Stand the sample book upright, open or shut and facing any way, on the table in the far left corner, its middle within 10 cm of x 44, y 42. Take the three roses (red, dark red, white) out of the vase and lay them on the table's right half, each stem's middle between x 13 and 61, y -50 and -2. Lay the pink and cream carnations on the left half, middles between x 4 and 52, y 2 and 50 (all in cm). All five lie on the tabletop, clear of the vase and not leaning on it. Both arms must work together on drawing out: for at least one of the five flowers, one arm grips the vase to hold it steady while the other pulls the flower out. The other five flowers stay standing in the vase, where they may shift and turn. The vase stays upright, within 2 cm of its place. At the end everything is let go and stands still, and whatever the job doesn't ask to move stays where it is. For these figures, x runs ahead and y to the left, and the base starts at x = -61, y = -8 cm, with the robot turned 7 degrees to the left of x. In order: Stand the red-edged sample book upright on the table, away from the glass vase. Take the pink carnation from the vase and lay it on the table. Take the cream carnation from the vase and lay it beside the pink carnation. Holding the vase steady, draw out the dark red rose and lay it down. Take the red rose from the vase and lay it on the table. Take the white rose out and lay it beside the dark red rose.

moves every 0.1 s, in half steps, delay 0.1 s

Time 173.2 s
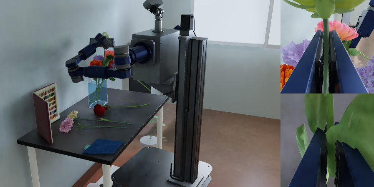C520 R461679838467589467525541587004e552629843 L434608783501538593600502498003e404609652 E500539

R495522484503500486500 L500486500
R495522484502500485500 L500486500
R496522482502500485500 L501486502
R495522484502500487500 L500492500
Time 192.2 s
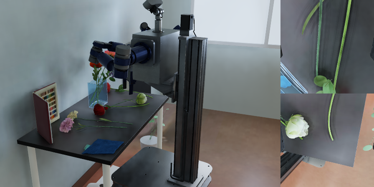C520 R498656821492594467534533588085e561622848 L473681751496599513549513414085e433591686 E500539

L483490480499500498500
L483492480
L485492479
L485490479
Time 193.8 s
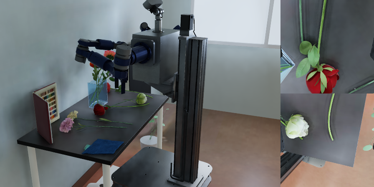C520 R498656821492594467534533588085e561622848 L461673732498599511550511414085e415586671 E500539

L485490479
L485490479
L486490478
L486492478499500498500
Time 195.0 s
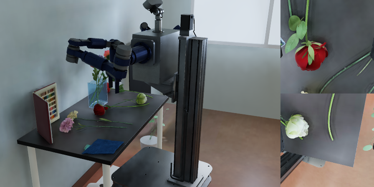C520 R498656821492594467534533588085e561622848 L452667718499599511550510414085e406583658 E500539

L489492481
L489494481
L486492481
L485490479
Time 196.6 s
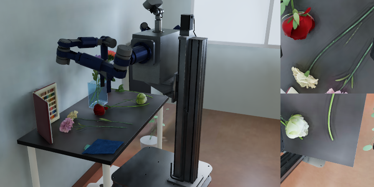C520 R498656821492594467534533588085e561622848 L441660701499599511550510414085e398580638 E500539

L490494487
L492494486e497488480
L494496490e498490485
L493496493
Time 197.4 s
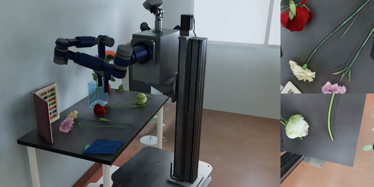C520 R498656821492594467534533588085e561622848 L439658697499599511550510414085e397579632 E500539

L496498493
L494498494
L494496494
L496496493
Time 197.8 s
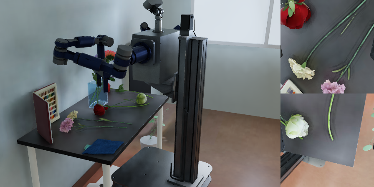C520 R498656821492594467534533588085e561622848 L438657696499599511550510414085e397579630 E500539

L496498493
L496498493
L496496493
L496496493
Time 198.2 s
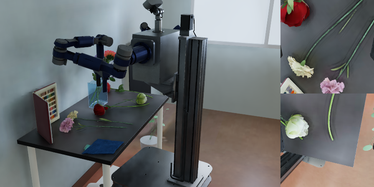C520 R498656821492594467534533588085e561622848 L437656694499599511550510414085e396579628 E500539

L496498493
L498498497
hold
hold
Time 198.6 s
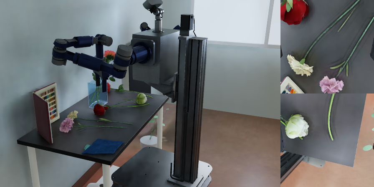C520 R498656821492594467534533588085e561622848 L436656693499599511550510414085e396579627 E500539

hold
hold
hold
hold
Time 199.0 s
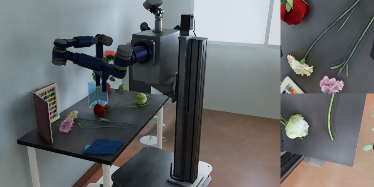C520 R498656821492594467534533588085e561622848 L436656693499599511550510414085e396579627 E500539

hold
hold
hold
hold
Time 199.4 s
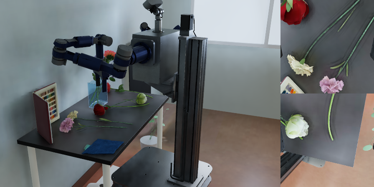C520 R498656821492594467534533588085e561622848 L436656693499599511550510414085e396579627 E500539

hold
hold
hold
hold
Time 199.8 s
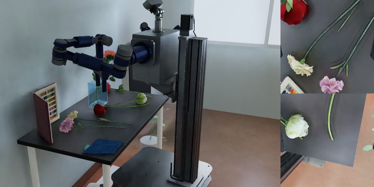C520 R498656821492594467534533588085e561622848 L436656693499599511550510414085e396579627 E500539

done
